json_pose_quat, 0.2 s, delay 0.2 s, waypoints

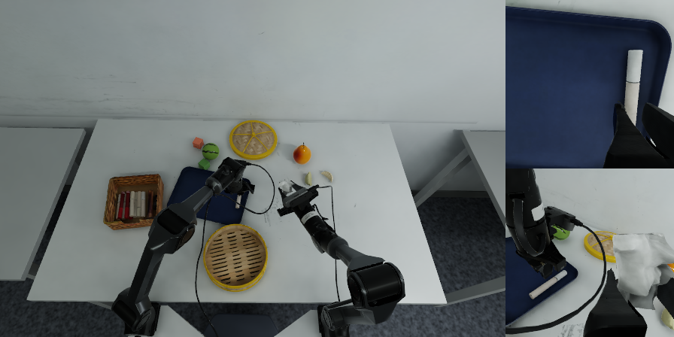R 377 -156 182, 87 43 -23, 47 -87 16, 42. L 428 23 55, 16 -2 -99, -14 -99 0, 23. Camera -103 -31 1045, 54 -1 -84, 1 -100 2
{"right": {"position": [0.377, -0.156, 0.182], "rotation": [0.092, -0.747, -0.241, -0.612], "gripper": 0.042}, "left": {"position": [0.428, 0.023, 0.055], "rotation": [0.006, 0.994, -0.069, 0.079], "gripper": 0.023}}

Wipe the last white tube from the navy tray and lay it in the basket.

{"right": {"position": [0.377, -0.155, 0.183], "rotation": [0.093, -0.748, -0.238, -0.612], "gripper": 0.038}, "left": {"position": [0.432, 0.015, 0.045], "rotation": [0.004, 0.994, -0.067, 0.089]}}
